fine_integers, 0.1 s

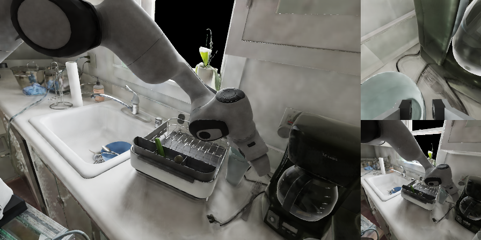R 455 -660 143, 41 -37 -83, -79 -61 -11, 21. Camera -109 -597 496, 85 31 -43, 39 -91 12
45502,-66007,14305,25539,-13090,8383,2128

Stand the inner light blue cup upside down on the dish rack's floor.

45507,-65980,14278,25663,-13047,8322,1638
